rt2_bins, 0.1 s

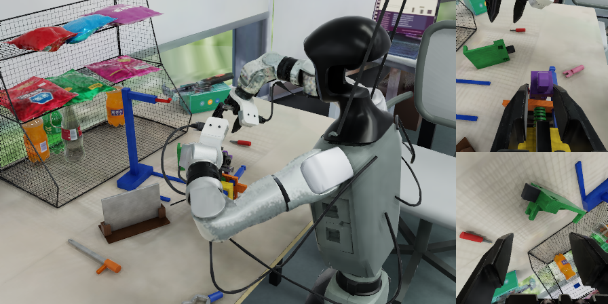R 408 -184 115, 42 21 -88, 43 81 40, 65. L 286 0 139, 18 -84 -52, -98 -21 0, 24. Camera -261 819 710, 48 -73 -49, -84 -55 0

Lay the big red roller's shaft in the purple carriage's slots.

0 128 131 129 122 123 141 51 128 128 128 128 128 128 255
